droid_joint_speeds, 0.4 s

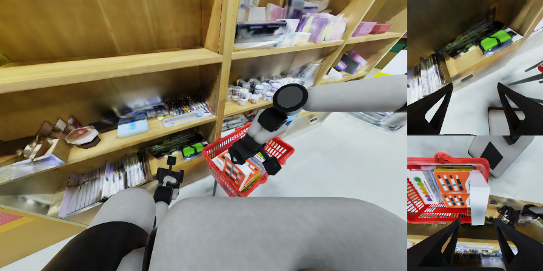R joints -84 57 -87 -126 -61 -51 -38, 330 -76 -250, 12 12 -98, -59 80 3, 68. L joints 45 20 4 -136 -4 39 1, 400 247 -495, 75 13 -64, 0 -98 -20, 89. Torso joints 571. Base. Camera 66 60 138, 70 1 -72, 1 -100 0

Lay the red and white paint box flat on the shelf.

[0.05, -0.04, -0.07, 0.01, 0.00, 0.08, -0.09, 0.24, 0.00, 0.00, 0.00, 0.00, 0.00, 0.00, 0.00, 0.01, 0.000, 0.000, 0.000, 0.000]
